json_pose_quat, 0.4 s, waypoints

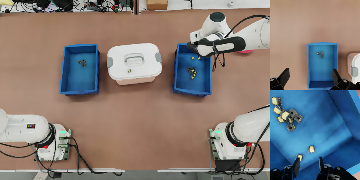R 533 -396 86, 8 -8 -99, 66 76 -1, 44. L 569 474 472, 4 -4 -100, 4 -100 4, 90. Camera -87 23 1040, 35 0 -94, 0 -100 -1
{"right": {"position": [0.533, -0.396, 0.086], "rotation": [0.048, 0.349, 0.936, -0.022], "gripper": 0.044}, "left": {"position": [0.569, 0.474, 0.472], "rotation": [0.022, 0.999, 0.020, 0.018], "gripper": 0.090}}

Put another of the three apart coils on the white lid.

{"right": {"position": [0.533, -0.394, 0.029], "rotation": [0.023, 0.313, 0.950, -0.013], "gripper": 0.045}}
